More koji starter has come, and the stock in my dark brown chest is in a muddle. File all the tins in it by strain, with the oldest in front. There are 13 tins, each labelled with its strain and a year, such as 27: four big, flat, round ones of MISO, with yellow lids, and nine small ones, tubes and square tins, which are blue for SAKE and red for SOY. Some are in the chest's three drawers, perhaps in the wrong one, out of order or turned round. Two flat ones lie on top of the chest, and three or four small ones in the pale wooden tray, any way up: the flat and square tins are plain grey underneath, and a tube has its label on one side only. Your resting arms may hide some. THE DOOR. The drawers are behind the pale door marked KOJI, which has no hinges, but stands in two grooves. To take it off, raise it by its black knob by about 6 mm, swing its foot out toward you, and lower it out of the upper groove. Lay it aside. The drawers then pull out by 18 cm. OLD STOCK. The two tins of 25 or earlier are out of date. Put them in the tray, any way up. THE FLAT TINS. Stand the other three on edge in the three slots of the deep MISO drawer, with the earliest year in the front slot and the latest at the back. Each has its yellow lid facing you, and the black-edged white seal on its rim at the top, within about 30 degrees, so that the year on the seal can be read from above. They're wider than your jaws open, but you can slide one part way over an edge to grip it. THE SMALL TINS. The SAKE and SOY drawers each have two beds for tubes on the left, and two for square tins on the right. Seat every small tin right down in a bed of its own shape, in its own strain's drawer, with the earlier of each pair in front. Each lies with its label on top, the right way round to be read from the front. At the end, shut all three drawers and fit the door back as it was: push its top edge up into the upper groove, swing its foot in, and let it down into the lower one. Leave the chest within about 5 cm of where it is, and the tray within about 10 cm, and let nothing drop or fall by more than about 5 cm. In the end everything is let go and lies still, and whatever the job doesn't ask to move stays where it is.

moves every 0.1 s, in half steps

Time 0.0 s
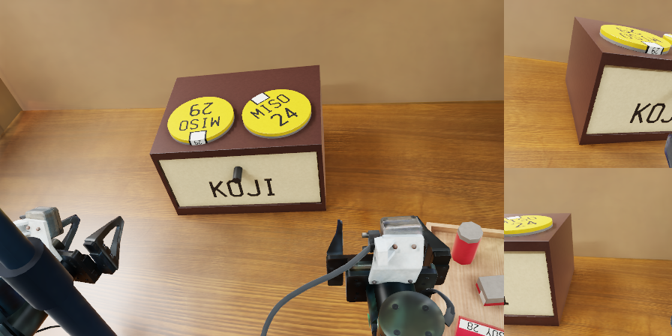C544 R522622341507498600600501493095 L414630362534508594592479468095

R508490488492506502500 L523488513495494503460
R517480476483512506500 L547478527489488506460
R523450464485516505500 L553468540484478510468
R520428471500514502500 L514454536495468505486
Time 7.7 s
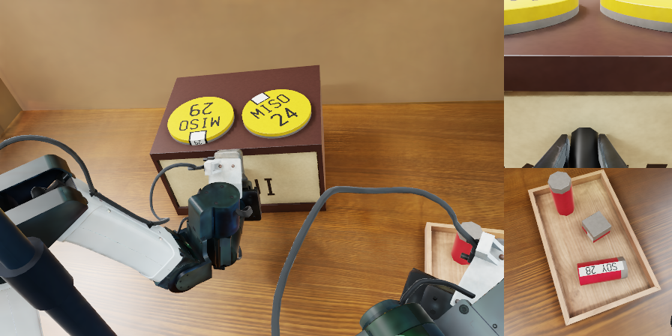C544 R543625308542572556582497442095 L469642392510516598600498491015

L500486498
L498488500
L498488500
L498488500
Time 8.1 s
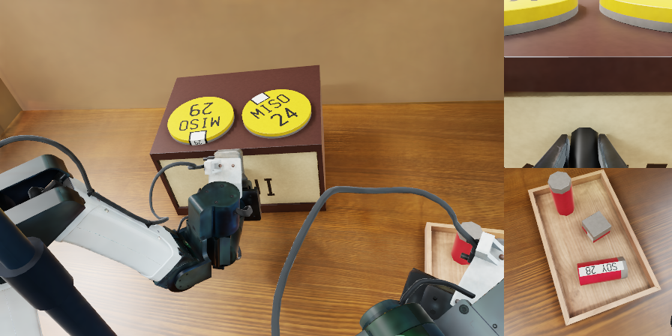C544 R543625308542572556582497442095 L469642392510517598600498490015

L500488500
L500488500
L498490500
L498494500
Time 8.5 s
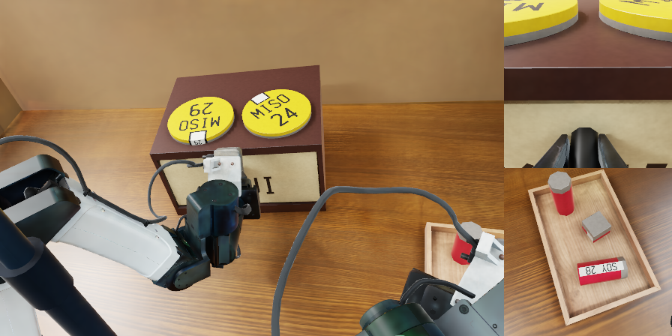C544 R543625308542572556582497442095 L469640392510516598600499490015

hold
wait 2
L500500498494500499490
L499500496486500501490
L499498496482500500490
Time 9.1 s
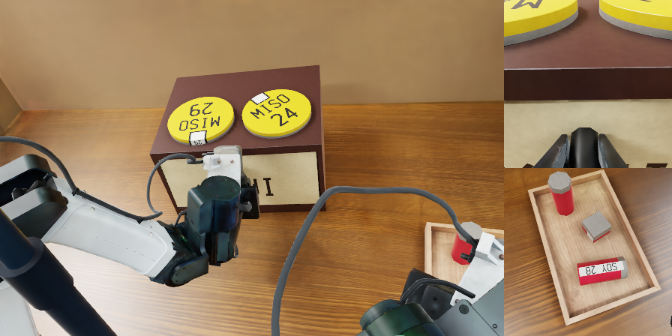C544 R543625308542572556582497442095 L469640391510522597599500490016

L499500496481498498490
L501506496487498497490
L501512496495498495490
L500518498
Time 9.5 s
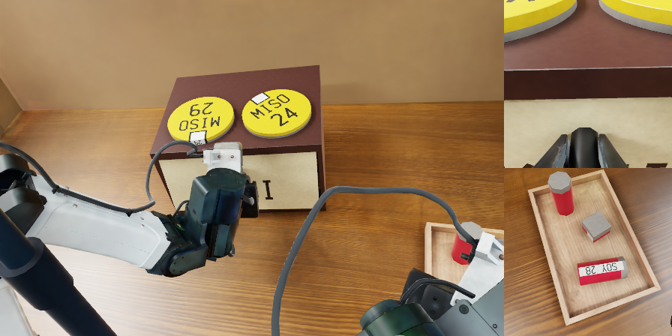C544 R543625308542572556582497442095 L469641391510528596599500490016

L499524496497498497490
L499530496
L497536495494498501490
L497536495494498501490
L497536495494498501490
L497536495494498501490
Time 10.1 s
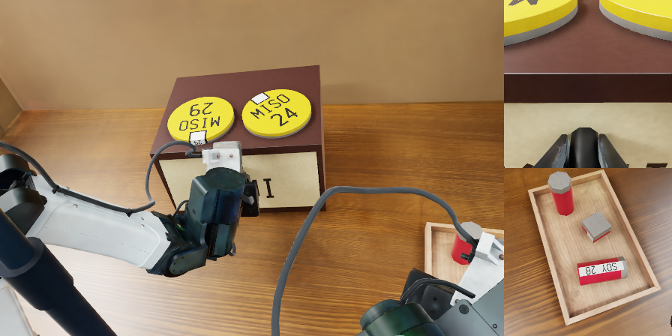C544 R543625308542572556582497442095 L469640391510527596599498490016

L497536495494498501490
L497532495
L497522495
L499512496
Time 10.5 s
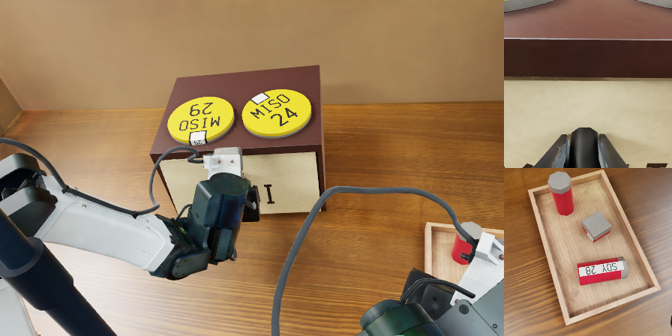C544 R543625308542572556582497442095 L468644390509529595600498491016

L499504496
hold
hold
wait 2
L496500472
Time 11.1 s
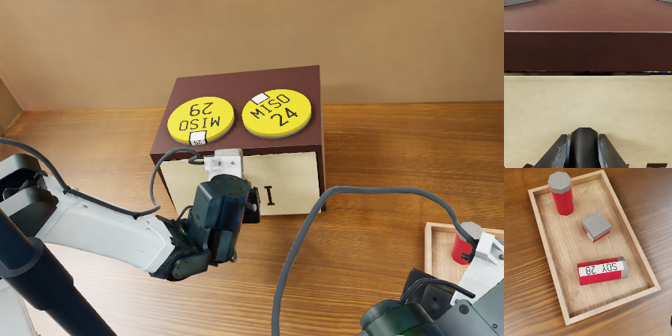C544 R543625308542572556582497442095 L468645390509530595600498491016

L495500446496500501490
L480488426488500501490
L470466425483500496490
L465464434482498492490
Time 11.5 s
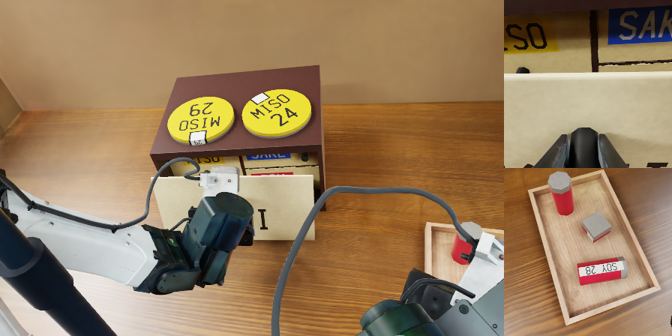C544 R543625308542572556582497442095 L465646377508539592599505490016

L452464457479496488490
L437462474476492485490
L431460484473492481490
L427464491471492480490
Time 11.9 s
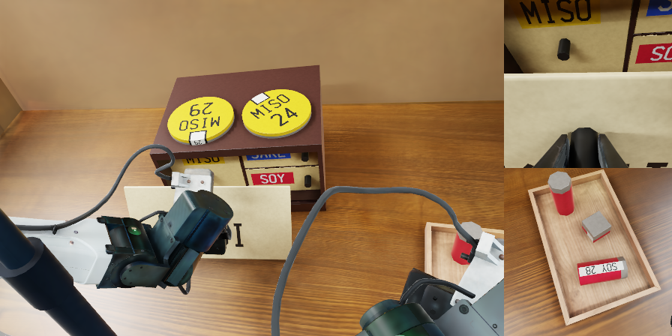C544 R543625308542572556582497442095 L453642371504553585599506492016

L425474493467492480490
L429480493468494482490
L431482494468496482490
L432484496466498483490
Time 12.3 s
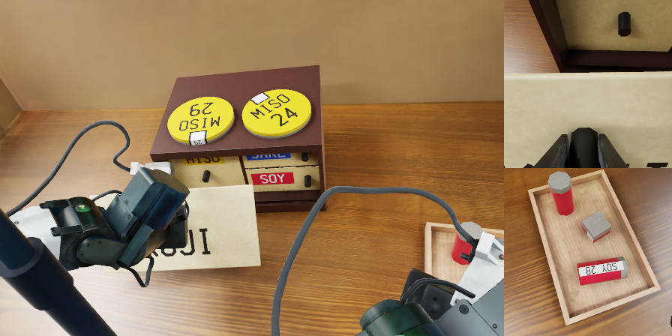C544 R543625308542572556582497442095 L438642369500568573600503498016

L436482497468500484490
L441482500468502486490
L444480506468504486490
L449474511472506485490
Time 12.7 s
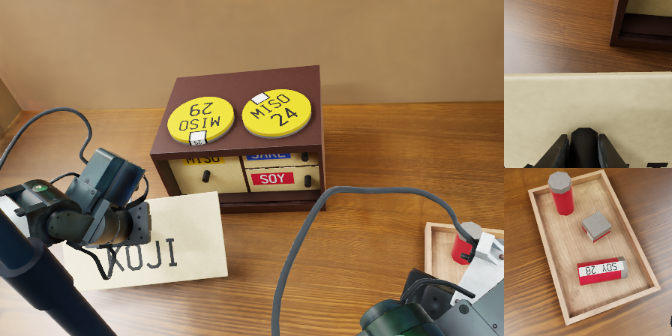C544 R543625308542572556582497442095 L423644368496582556600502504016

L450474515474508485490
L448476515472508485490
L448480517474508485490
L450488523473510487490
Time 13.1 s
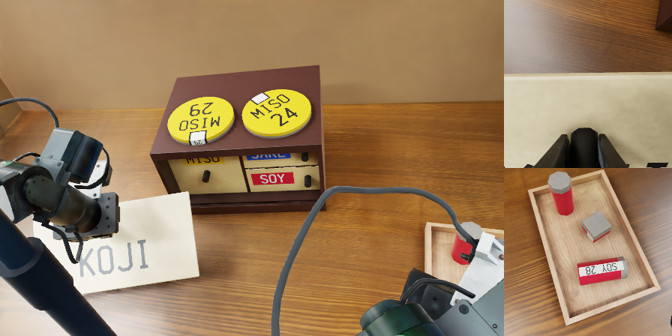C544 R543625308542572556582497442095 L409645369496592540600501508016

L446496524473510487490
L444498526473510487490
L443500530475510487490
L444502534475510489490
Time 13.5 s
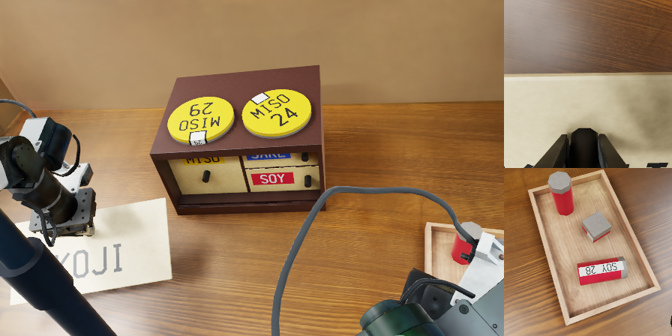C544 R543625308542572556582497442095 L397649371497598520600501509016

L440504537475508489490
L463496530488508490490
L460498533490506490490
L452502535484504491490
